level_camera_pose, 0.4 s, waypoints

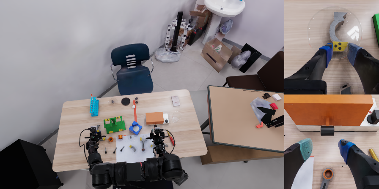R 82 1182 353, -7 53 85, 100 0 8, 39. L -395 1233 357, -5 70 71, 100 0 7, 21. Camera 1251, -2 87 50, 100 2 0
R520796338493553585600500508039 L401808339495570571600500507021

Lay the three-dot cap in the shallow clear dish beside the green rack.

R520800346493553585600501508046 L401808339495570572600500507000
